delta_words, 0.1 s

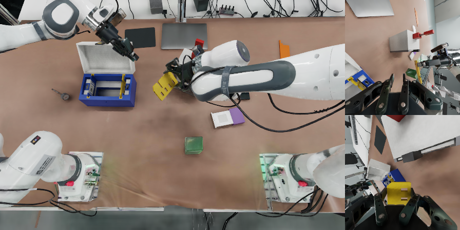R -26 681 392, -65 75 16, 56 61 -56, 72. L -188 645 484, 62 71 -34, 62 -71 -34, 28. Camera 933, -2 95 31, 100 2 0

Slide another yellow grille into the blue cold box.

R left 44 down 5 away 34 tipaway 4 close 41 L right 0 tipaway 0 open 1
